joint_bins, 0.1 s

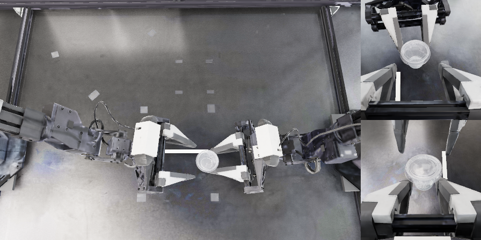R joints 4 14 65 1 -60 -1, -35 -72 62, -8 94 -32, 100 8 0, 32. L joints -5 13 41 0 -27 0, -37 -28 91, -7 -89 -45, -100 8 0, 60. Camera -172 -11 774, 31 1 -95, 0 -100 -1

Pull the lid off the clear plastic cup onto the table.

128 128 128 128 128 128 120 128 128 128 128 128 128 255
